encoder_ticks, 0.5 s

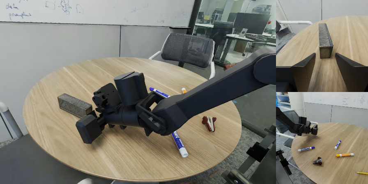R joints 27 163 110 27 0 0, 614 308 34, 81 41 -42, 45 -89 0, 43. Camera 264 400 329, 70 -51 -51, -54 -84 10
2351,3897,3301,2357,2046,2048,43

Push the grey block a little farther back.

2351,3883,3246,2416,2047,2046,44
